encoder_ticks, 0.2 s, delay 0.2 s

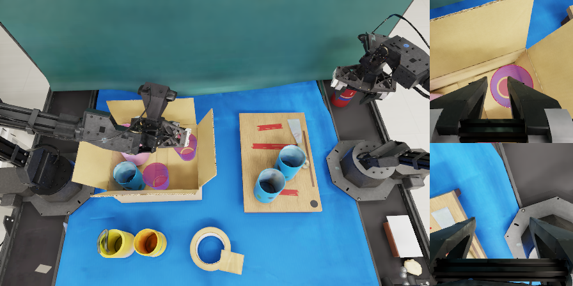R joints -64 -38 44 -4 81 46, 163 -410 183, 9 -3 -100, -34 -94 0, 59. L joints -4 -4 27 44 61 -96, 96 108 177, 59 -25 -76, -34 -94 5, 22. Camera -283 -5 817, 45 -1 -89, -4 -100 -1
1320,1615,2545,2002,2964,2573,59,1997,1999,2357,2552,2742,958,22

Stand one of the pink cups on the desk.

1320,1615,2545,2002,2964,2573,60,2006,2018,2393,2574,2717,939,22
